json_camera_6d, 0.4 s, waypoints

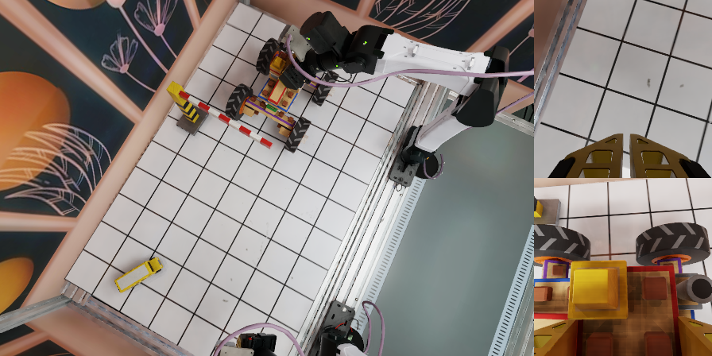R 63 -301 787, -57 -16 81, 50 -85 18, 63. L -61 391 680, -55 6 83, 18 -97 19, 0. Camera 924, 0 -18 -98
{"right": {"position": [0.063, -0.301, 0.787], "rotation": [-0.655, -0.506, -0.561, 0.500, -0.847, 0.180], "gripper": 0.063}, "left": {"position": [-0.061, 0.391, 0.680], "rotation": [-0.814, -0.254, -0.522, 0.180, -0.965, 0.188], "gripper": 0.000}}

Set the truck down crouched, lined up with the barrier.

{"right": {"position": [0.067, -0.292, 0.814], "rotation": [-0.703, -0.471, -0.532, 0.494, -0.862, 0.111], "gripper": 0.051}, "left": {"position": [-0.061, 0.391, 0.680], "rotation": [-0.814, -0.254, -0.522, 0.180, -0.965, 0.188], "gripper": 0.000}}
